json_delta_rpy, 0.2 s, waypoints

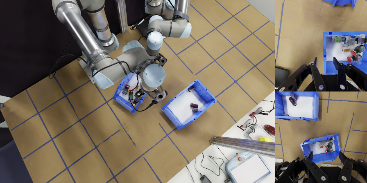R 473 -242 313, -11 4 -99, 9 -99 -5, 88. L 326 -93 182, 0 0 -100, 32 -95 0, 56. Camera 617 -404 1048, -21 16 -96, 58 81 0

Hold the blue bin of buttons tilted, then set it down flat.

{"left": {"position": {"x": -0.6, "y": -1.0, "z": -29.6}, "rotation": {"roll": -0.1, "pitch": -0.1, "yaw": 0.0}, "grip": 0.65}}
